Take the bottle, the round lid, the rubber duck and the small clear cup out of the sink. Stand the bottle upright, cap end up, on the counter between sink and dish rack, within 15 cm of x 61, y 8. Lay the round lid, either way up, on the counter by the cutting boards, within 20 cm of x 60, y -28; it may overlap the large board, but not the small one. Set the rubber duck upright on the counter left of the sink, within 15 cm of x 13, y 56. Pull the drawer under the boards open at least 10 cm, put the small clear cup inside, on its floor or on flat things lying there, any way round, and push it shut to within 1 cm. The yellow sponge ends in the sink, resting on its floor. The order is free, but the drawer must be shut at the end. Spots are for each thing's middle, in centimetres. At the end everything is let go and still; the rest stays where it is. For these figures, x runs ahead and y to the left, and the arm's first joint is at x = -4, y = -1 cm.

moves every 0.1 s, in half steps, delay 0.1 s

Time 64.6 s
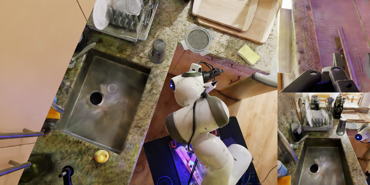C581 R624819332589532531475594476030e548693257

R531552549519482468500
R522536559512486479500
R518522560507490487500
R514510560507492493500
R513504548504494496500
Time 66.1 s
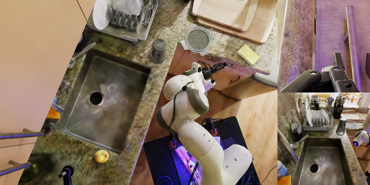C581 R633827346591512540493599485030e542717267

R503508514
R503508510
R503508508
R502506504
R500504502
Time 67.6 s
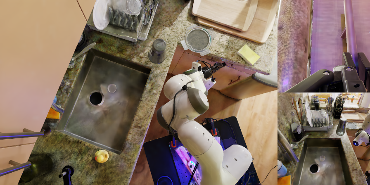C581 R634828348590513542494598483011e542719267

R500496498502502498489
R500496498
R500496498
R500496498
R500496498
R495496489
R492496479
R483496452
R472496423
R470496421
R462496400
R457496385
R461496391
R457496385
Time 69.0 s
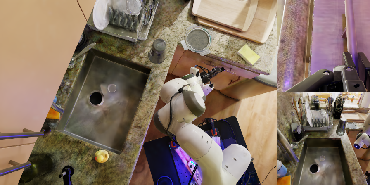C581 R631828339590511542495599484011e538717264

R456496381
R459496391
R457496387
R459494391
R460494395
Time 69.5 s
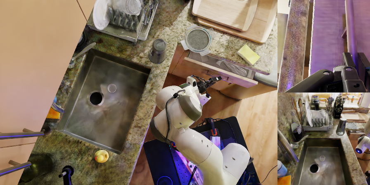C581 R625828324590511542496599484011e534713258

R468494416
R472494425
R475494433
R476494437
R476494441
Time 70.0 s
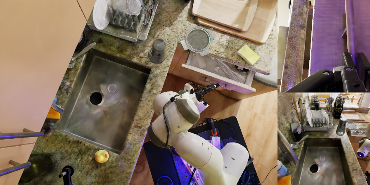C581 R622828314590511542496599483011e531710254

R478494443
R479494448
R479494450
R481494450
R481494452
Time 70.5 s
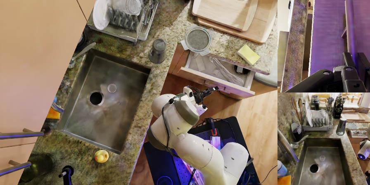C581 R620828310590511542496599483011e531709252

R482494456
R484494462
R485494466
R487494471
R489494475
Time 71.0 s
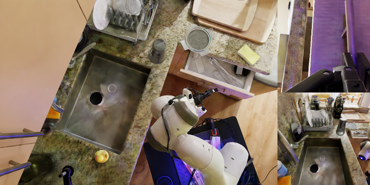C581 R619828307590511542495598483011e530708251

R492494481
R495494491
R498494500
R501494506
R501494510
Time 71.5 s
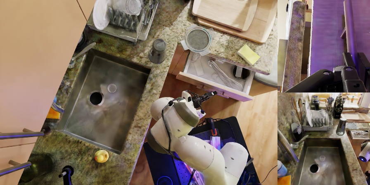C581 R618828303591512541494598484011e530706250

R501494510
R501494510502498500529
R501494510500498500529
R501494510500498500528
R505500507498498498519
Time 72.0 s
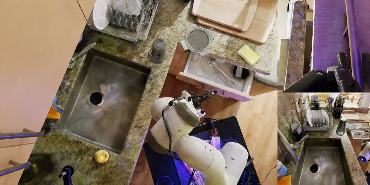C581 R617827303590512541493599485026e530706250

R510504503496498498510
R510506501
R508506501
R506508501
R504508500
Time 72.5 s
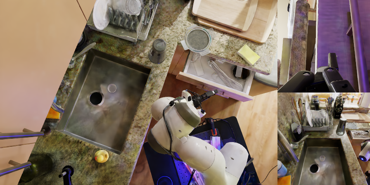C581 R617826304590512541494599485041e531705250

R504508502
R502508502
R500506504
R498506504
R478496484500502504500
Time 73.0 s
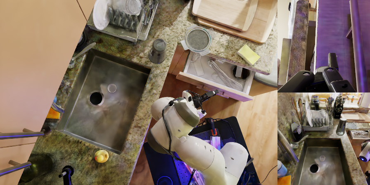C581 R618827303590511542495599484041e530706249

R460484462
R462484460
R462464460488510515540
R471442465477518524540
R481428472468526535540
R491420475465530543536
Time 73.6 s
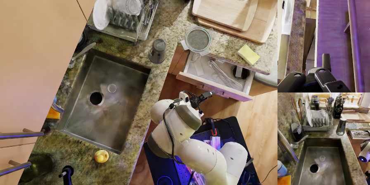C581 R613826301590515541493598480053e531702247

R498420478463532548527
R502422476463532550518
R508426483462530552509
R509428489462526552500
R523430506466518555500
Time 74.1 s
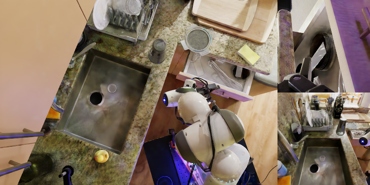C581 R613813303589541521468587463089e554676243

R536430520468512557500
R549440531474506554500
R554446540481500548500
R553452548488496543500
R536466538493496531500
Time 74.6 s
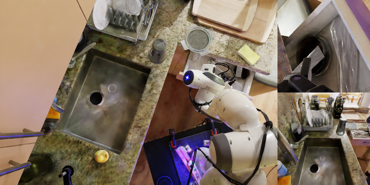C581 R622801310572570504442563449089e580663234

R536468540493496529500
R538470546493496531500
R547466555491494533500
R541468548493496527500
R547466553495496528500
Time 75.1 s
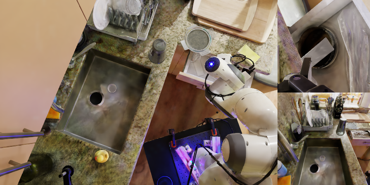C581 R630797317559581502434550444089e587662231

R547468555493494529500
R552466562493494533500
R547472555493494525500
R550474561495494526500
R548478565493494525500
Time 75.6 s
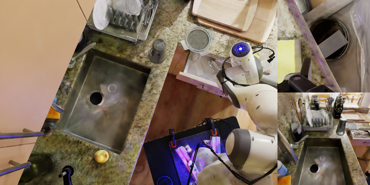C581 R641789327542591500428533439089e590662233

R551476574491492529500
R542482561492494523500
R542486565491494525500
R535492568493494529500
R533494574493494531500
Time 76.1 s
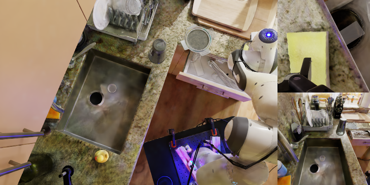C581 R651784337527596499427520434089e591666241

R526496563493496525500
R518504560496496524500
R504510555498496522500
R499512552500496522500
R497512546500498520500
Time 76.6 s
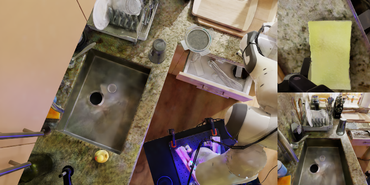C581 R657784346514599499428509431089e594671250

R496508540500498520500
R495506534500498518500
R491504531500498516500
R491504529500500516500
R489504529500500516500
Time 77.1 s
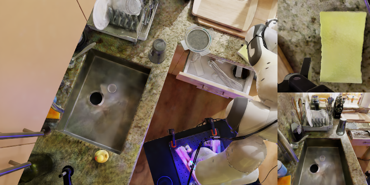C581 R659785351507600500429505430089e597675255

R487504527500500516500
R486502521501500512500
R484502514501500510500
R483500510501500510500
R481500510499500510500
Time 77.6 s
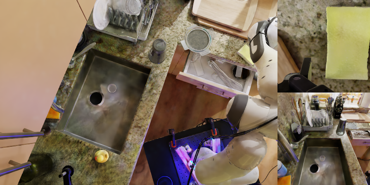C581 R660786354504600500429503430089e598677258

R481500508499502510500
R485500507499502508500
R491500505
R496500502
hold
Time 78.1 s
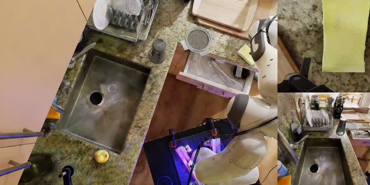C581 R658786355500600500428500430089e599678258

hold
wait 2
R502524498
R504550496
R506572497
R508580497
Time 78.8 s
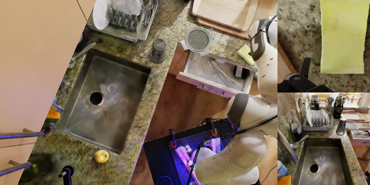C581 R657788355499600499428498430089e600679259

R510576499
R508560499504498496500
R506546501506498497500
R504534500506500497500
R502528500506500497500
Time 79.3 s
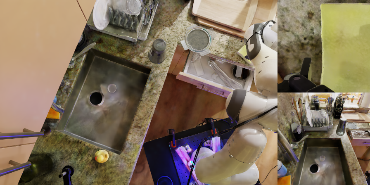C581 R658801354498600498429497430089e601684264

R502524498506500497500
R502524498506500497500
R502524498506500497500
R502524498504500496500
R502520498504500496500
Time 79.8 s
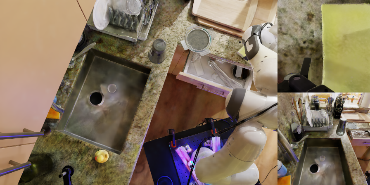C581 R658804354498600498429498430089e601685265

R502514498504500496500
R502508500506500497500
R504504500506500497500
R504502500506500497500
R502502496
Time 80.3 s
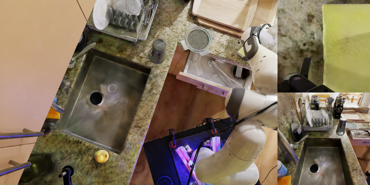C581 R658807355499600499429498430089e601686266

R499500494
R496496496
R494494495
R494490497
R496492498
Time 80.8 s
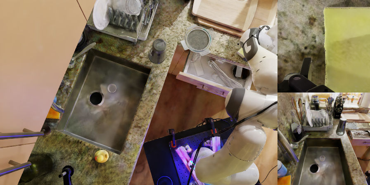C581 R659808355500600500429500430089e601686265

R498494498
hold
hold
hold
hold
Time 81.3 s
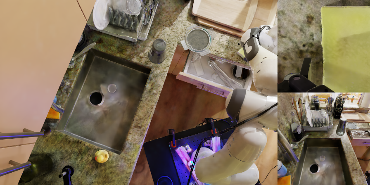C581 R658806354500600501429500430089e601685264

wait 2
R500502502498500500460
R500502502498500500460
R502502502498500500460
R502502500498500500460
R502502500498500500460
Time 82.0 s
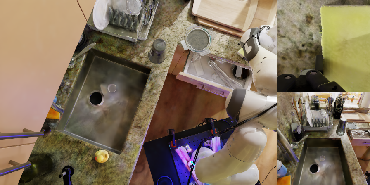C581 R658806354499600501429500430062e601685264

R502502500498500500460
R502502500498500500460
R502502500498500500460
hold
hold
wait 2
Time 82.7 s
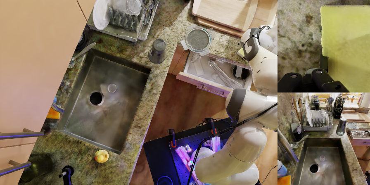C581 R658806354499600501429500430058e601685264

R486476499
R470450495
R445438486
R424430476
R411432465
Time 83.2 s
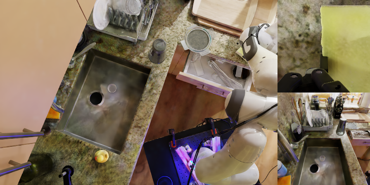C581 R655803355500600499430499429058e600683263

R430450461
R425466450
R422480442
R412488439
R425490448
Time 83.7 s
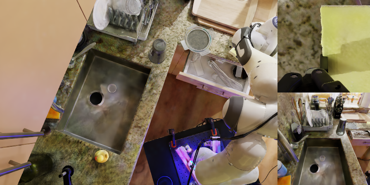C581 R641797351499600498430498429058e595676257

R422488452506502499490
R421488452508502497490
R411490449508504497490
R424490456508504499490
R420488456508504499490
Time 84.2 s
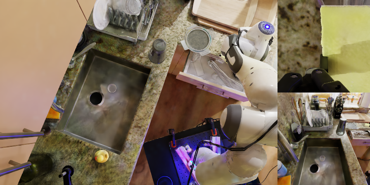C581 R627797345500600497430497429058e591671250

R418488455508502499490
R410490453508502499490
R424490460510502501490
R420490458510502501490
R418490455510502501490
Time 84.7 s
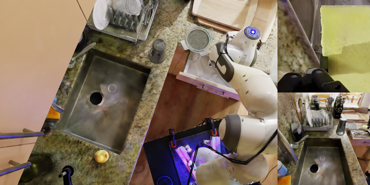C581 R613797339500600496430498429058e588667244

R408490452508504501490
R424490460508504501490
R420490460510502501490
R420492458510502501490
R410492453510502501490
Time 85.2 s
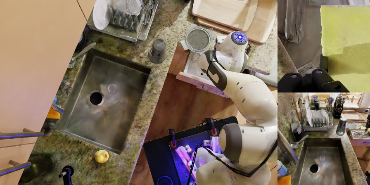C581 R600797334500600496430498429058e587665238

R424492460508502501490
R422492460508502501490
R420492460510502501490
R412492455510502501490
R426492460510502501490
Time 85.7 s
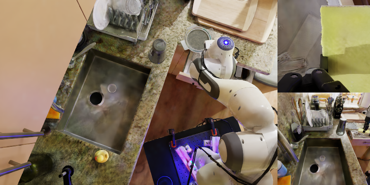C581 R587797329501600496430498429058e585663234

R424492458508502503490
R422492458508504503490
R414492457508504503490
R429494463510502501490
R425494462510502501490
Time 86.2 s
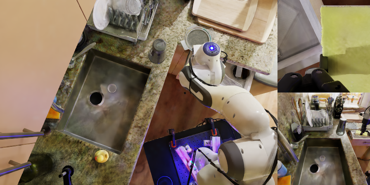C581 R571797323501600496430498429058e584661230

R424494460510502501490
R414494455508502503490
R429494463508502503490
R428494460508502503490
R426494460508504503490
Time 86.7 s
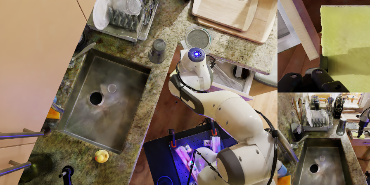C581 R557797317501600497430499428058e582661227

R416494457508504503490
R429494463510502503490
R427494462510502503490
R428494460508502503490
R418494457508502503490
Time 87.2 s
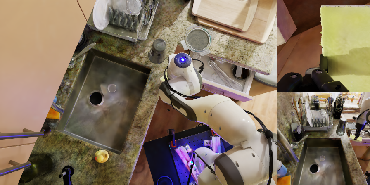C581 R543797312501600497430499428058e579661226

R433494465508502503490
R429494465508502503490
R427494466508502503490
R417494465508502503490
R430494473508502503490
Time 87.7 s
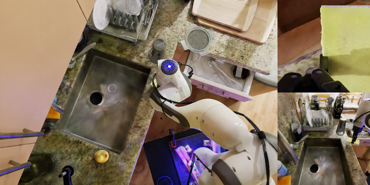C581 R530797305501600497430499428058e577661225

R424494474508502503490
R422498476506504503490
R410500473506504503490
R426502478506502503490
R422504478
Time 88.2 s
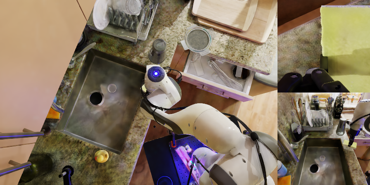C581 R516796299501600499430500428058e574661224

R420504476
R410504473
R426504478
R422504476
R420504476
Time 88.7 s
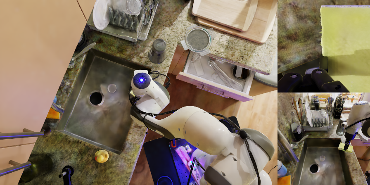C581 R502796293500600500431500428058e570662225

R411502471
R426502476
R426508474
R424516472
R417520469
